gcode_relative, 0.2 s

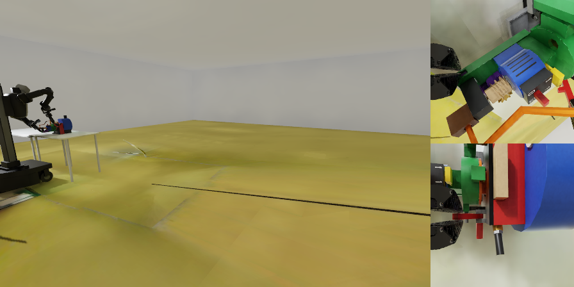R 358 -158 196, 35 -4 -94, -9 -100 1, 10. L 231 -37 63, 17 -83 -54, -62 -51 59, 3. Camera -1644 -3842 562, 90 38 -21, 39 -92 0

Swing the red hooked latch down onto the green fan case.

T1 G91 G1 X-9.1 Y0.8 Z-10.0 A0.0 B0.0 C0.0 S6.7
